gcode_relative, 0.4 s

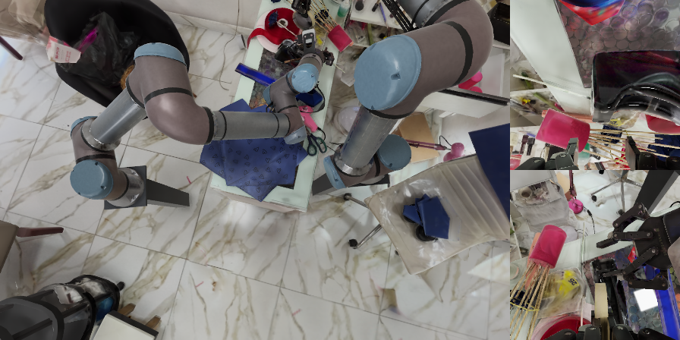R 518 -260 229, -10 -18 -98, -78 62 -3, 8. L 454 -322 118, 73 -37 -57, 45 89 0, 53. Camera -165 -27 1014, 18 -1 -98, -9 -100 -1

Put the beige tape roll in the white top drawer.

T1 G91 G1 X21.8 Y-135.2 Z-3.7 A-3.9 B-5.1 C-10.5 S0.0
T2 G91 G1 X0.0 Y0.0 Z0.0 A0.0 B0.0 C0.0 S52.6
